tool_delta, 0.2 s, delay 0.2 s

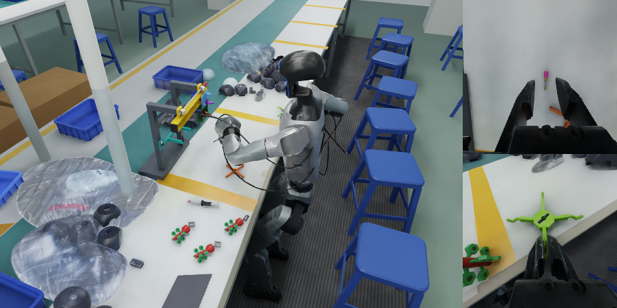R 314 875 1405, -53 59 60, 79 9 61, 6. L -10 830 1087, 13 87 48, 93 6 -37, 29. Camera 893, 0 63 78, 100 0 0

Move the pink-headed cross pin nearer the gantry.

R500500500500500500494 L492499519492482501501
